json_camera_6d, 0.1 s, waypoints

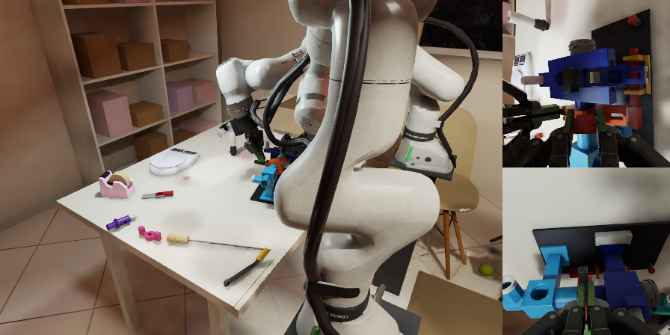R 35 -36 1140, 34 88 34, 36 -45 82, 0. L 113 -27 1112, -48 34 80, 68 73 10, 24. Camera 642, -1 -88 -48
{"right": {"position": [0.035, -0.036, 1.140], "rotation": [-0.869, 0.161, 0.468, 0.356, -0.455, 0.817], "gripper": 0.000}, "left": {"position": [0.113, -0.027, 1.112], "rotation": [0.551, -0.594, 0.587, 0.679, 0.727, 0.098], "gripper": 0.024}}

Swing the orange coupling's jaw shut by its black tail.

{"right": {"position": [0.028, -0.037, 1.140], "rotation": [-0.884, 0.154, 0.441, 0.334, -0.453, 0.827], "gripper": 0.000}, "left": {"position": [0.110, -0.019, 1.112], "rotation": [0.540, -0.593, 0.597, 0.680, 0.726, 0.106], "gripper": 0.000}}
